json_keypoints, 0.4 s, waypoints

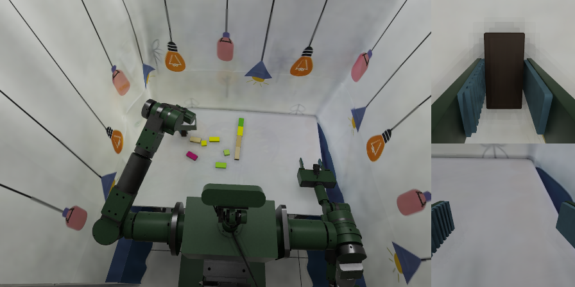R 397 -406 57, 93 -1 -37, -1 -100 0, 86. L 566 244 17, 21 1 -98, 5 -100 0, 30. Camera -145 34 1211, 47 2 -88, 5 -100 0
{"right": {"points": [285.4, -405.7, 102.1, 397.0, -353.6, 57.0, 396.4, -459.4, 57.3]}, "left": {"points": [540.5, 242.4, 133.9, 566.8, 219.2, 16.5, 564.4, 268.7, 16.6]}}

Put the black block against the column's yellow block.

{"right": {"points": [285.2, -405.7, 102.1, 396.9, -353.5, 57.2, 396.2, -459.3, 57.4]}, "left": {"points": [541.2, 242.6, 133.9, 567.2, 227.0, 16.5, 565.6, 261.2, 16.6]}}
